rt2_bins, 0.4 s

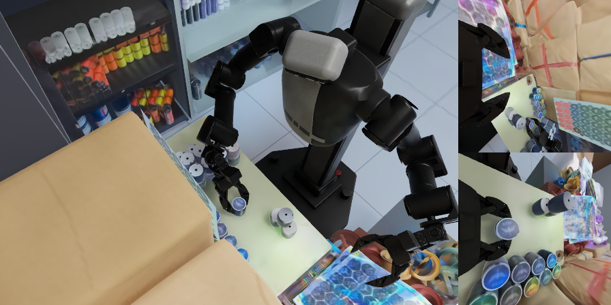R 359 10 35, 0 64 -77, 100 0 0, 55. L 268 445 224, 75 -32 -59, -39 -92 -1, 92. Camera 741 408 1380, -33 -40 -86, -77 64 0

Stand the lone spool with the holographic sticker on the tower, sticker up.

0 126 131 148 129 128 128 132 128 128 128 128 128 128 0
